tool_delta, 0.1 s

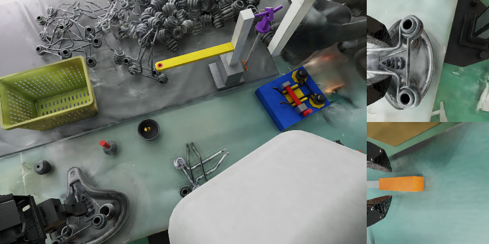R 497 877 125, 46 89 7, -16 1 99, 44. L -301 728 -58, 11 99 -6, -86 6 -50, 49. Camera 894, 0 96 29, 100 0 0

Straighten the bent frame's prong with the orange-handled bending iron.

R500500500500500500501 L501501494499500500458
